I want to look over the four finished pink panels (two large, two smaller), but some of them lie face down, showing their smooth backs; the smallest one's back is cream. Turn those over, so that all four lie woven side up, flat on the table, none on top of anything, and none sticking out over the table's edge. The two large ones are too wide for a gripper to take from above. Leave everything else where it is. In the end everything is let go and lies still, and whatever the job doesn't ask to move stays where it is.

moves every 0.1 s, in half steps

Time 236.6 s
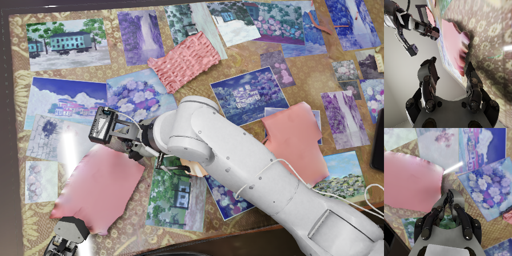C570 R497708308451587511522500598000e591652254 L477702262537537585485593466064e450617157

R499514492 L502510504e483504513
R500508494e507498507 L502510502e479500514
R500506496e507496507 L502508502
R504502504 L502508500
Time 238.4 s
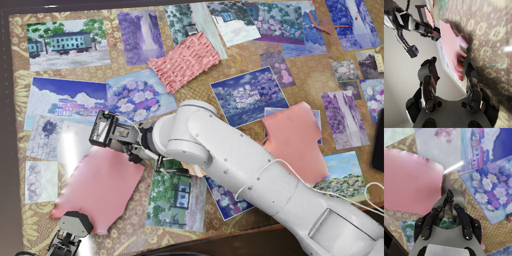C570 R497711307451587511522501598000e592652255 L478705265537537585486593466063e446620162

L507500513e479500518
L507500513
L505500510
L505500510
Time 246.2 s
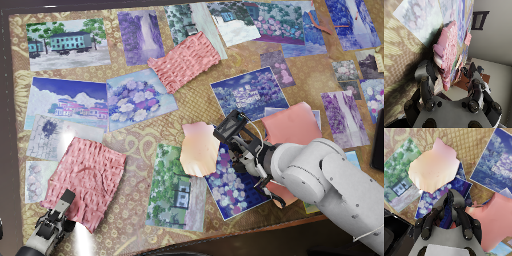C570 R558705305463587533567500574000e643653234 L472700274536541584517409538074e433615172

L502508500479500510529
L495504486487500507513
L490500473490500503500
L485498463494500502500
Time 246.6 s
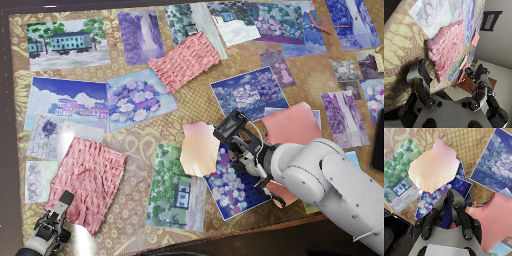C570 R558705305463587533567500574000e643653234 L471701271533553578521415548103e430609172

L485488467e503470482
L490492477
L490470481502500498500
L492444481506500496500
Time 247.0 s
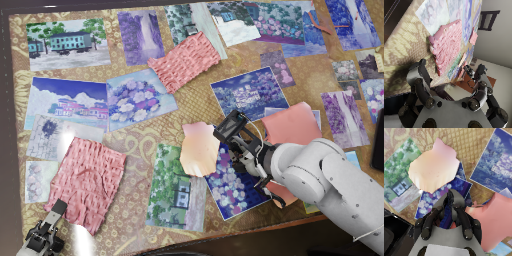C570 R558705305463587533567500574000e643653234 L469696266534551579520414547103e431603169

L495466484
L497492492e509494487
Le509504489
hold
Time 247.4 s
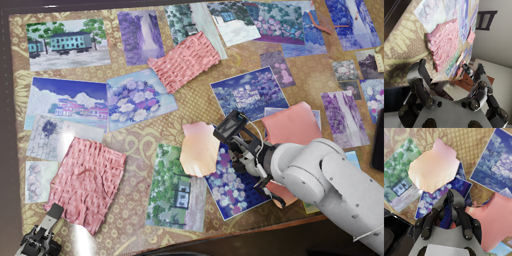C570 R558705305463587533567500574000e643653234 L468693265534551579520414547103e431600167

hold
hold
hold
L523496514502508500461
L546490528504514500461
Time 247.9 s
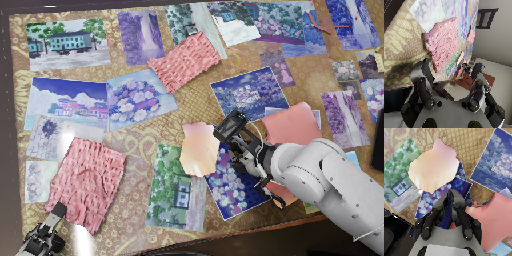C570 R558705305463587533567500574000e643653234 L471693267537550578522414545080e431601169

L561488535504516498474
L561490535504516498493
L559492535504518498500
L559492535504518498500e498540522
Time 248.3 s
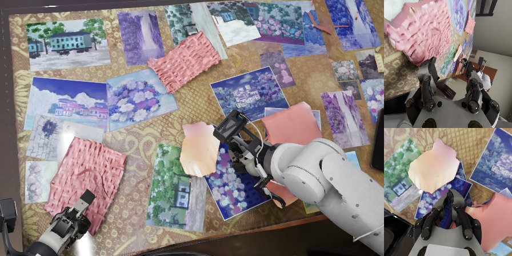C570 R558705305463587533567500574000e643653234 L483692274547548574526412541065e428607174

L559494535504518498500e504546520
L559496537506516496500
L557500538504516498500
L557502536504516498500
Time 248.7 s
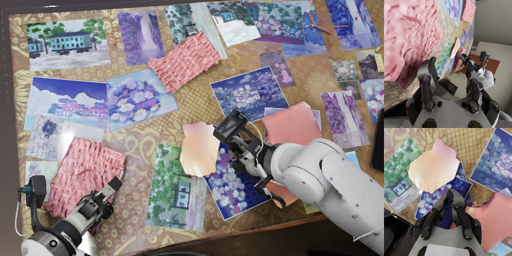C570 R558705305463587533567500574000e643653234 L496691280556546569529411535065e429617180

L557500538504516496500
L557506536502516496500
L555506536504516498500
L555508536504516498500
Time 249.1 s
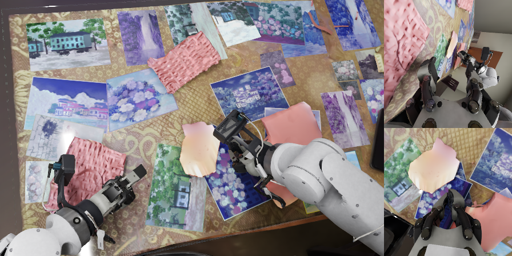C570 R558705305463587533567500574000e643653234 L507693287565544562532410530065e432627187

L553510534504516496500
L549510532504516496500
L540512527502516498500
L536510525502516498500
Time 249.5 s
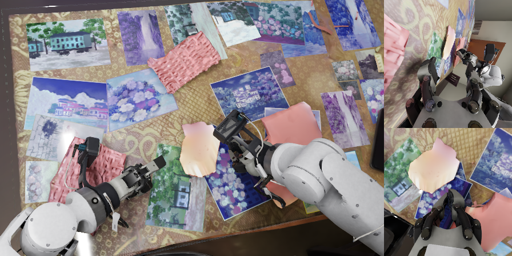C570 R558705305463587533567500574000e643653234 L517695293573541554533409524065e436636195

L532510522502516498500e522532530
L530508518504516496500e522530528
L523508516502514496500
L521508514502514498500
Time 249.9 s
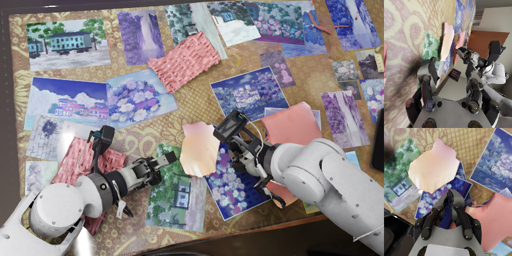C570 R558705305463587533567500574000e643653234 L522697296580539546533408519065e440641201

L519506513502508498500
L519508511
L512506505
L510504505
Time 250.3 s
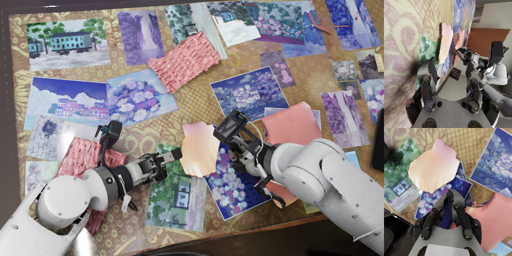C570 R558705305463587533567500574000e643653234 L525697298581538544533407518065e442644204

L510506505
L512506505
L510506505
L513506507
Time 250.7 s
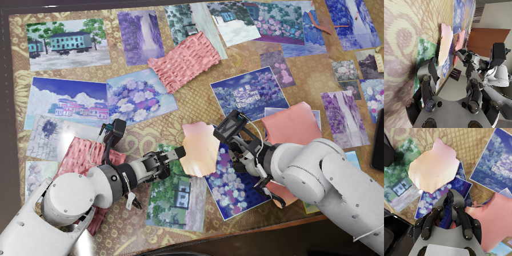C570 R558705305463587533567500574000e643653234 L527698299581538544533407518065e443645205

L513506507
L506504504
hold
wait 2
R498508498 L508520501
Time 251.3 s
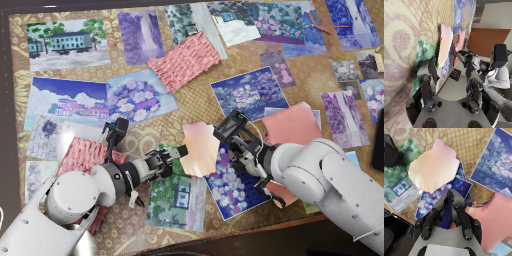C570 R558706305463587534567500574000e643653234 L529699300581538544533407518065e445646206

R494514494 L514538505
R493520493 L523528510
R494520494 L527510516
R498522496 L527500516
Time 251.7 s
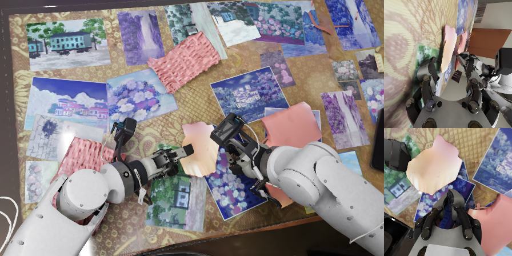C570 R557709305463587534567500574000e642654234 L533704302581538544533407518065e449649209

R498522496 L525500512
R498514496 L523500512
R498506498 L521500512
L513500507
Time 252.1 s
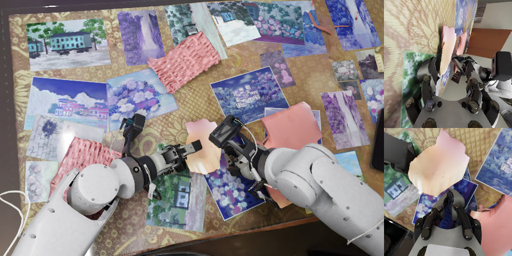C570 R557711304463587533567500574000e642654233 L537704305581538544533407518065e452651211

L510500505
L510502505
L512500505
L512500505
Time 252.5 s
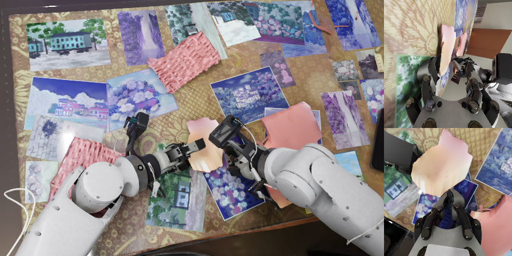C570 R557711304463587533567500574000e642654233 L539704306581538544533407518065e453652212

L515500507
L515500507
L508500503
hold
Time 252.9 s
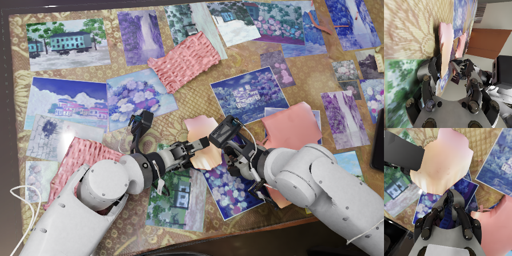C570 R557711304463587533567500574000e641654233 L541704307581538544533407518065e454652214

hold
hold
hold
L500498500500500500460
L500498500500500500460
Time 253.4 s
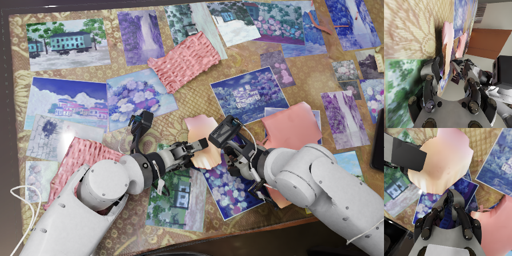C570 R557711304463587533567500574000e641654233 L541704307581538544533407518042e454652213

L500494500500500500460
L500492500500500500468
R510484505 L500472502504500494480
R521468510 L500452500507500489492
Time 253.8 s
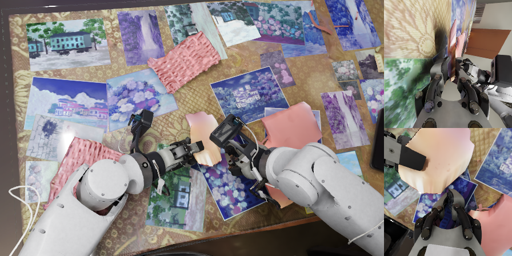C570 R558709305463587533567501574000e643653233 L542700307582535545531406517010e454652213

R539458505 L491436509509502485491
R550454496 L477438516507502487491
R545466488 L479466516504498494491
R531480487 L493486507
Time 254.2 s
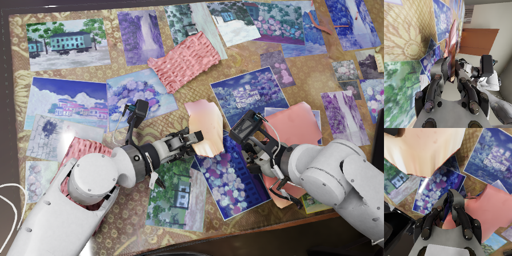C570 R566701304463587534567500574000e649650232 L539691309585528546525404513010e451651213

R521488488
R517490493
R516492495
R514494495
